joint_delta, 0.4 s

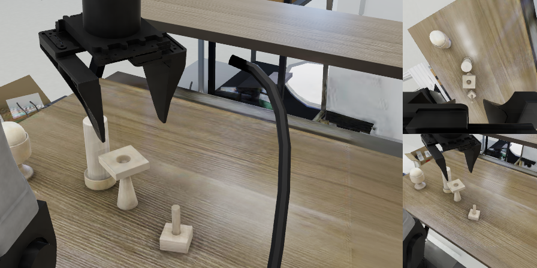R joints 13 84 67 -69 -6 -52, 234 38 126, 5 12 -99, 91 -42 -1, 70. Camera -161 -277 402, 74 44 -51, 51 -86 0

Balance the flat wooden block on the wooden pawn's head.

R497505505490495497499
